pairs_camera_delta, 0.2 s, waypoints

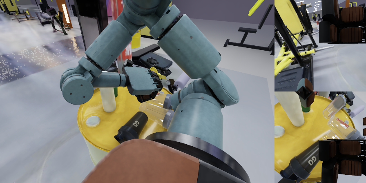R -1 -15 575, -36 48 80, -92 -29 -25, 129, tips -77 -47 122, -118 -193 102, -93 -205 98, -14 -82 62, 5 -92 52. L -492 695 264, -88 30 37, 17 -52 83, 147, tips -81 47 121, -118 210 87, -92 222 82, -12 82 61, 8 92 53. Base. Head -61 38. Camera 532, 0 -80 -61

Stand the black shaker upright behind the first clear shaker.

R: position x=-3 y=+62 z=-11 rotation rx=-18.5 ry=+2.1 rz=+1.1 grip=+2 thumb thumb_x=+0 thumb_y=+0 thumb_z=+0 index index_x=+0 index_y=+0 index_z=+0 middle middle_x=+0 middle_y=+0 middle_z=+0 ring ring_x=+0 ring_y=+0 ring_z=-1 little little_x=+0 little_y=+0 little_z=+0 | L: position x=+0 y=+0 z=+0 ring ring_x=+0 ring_y=+0 ring_z=+0 | base forward=+0 left=+0 turn_left=+0.0
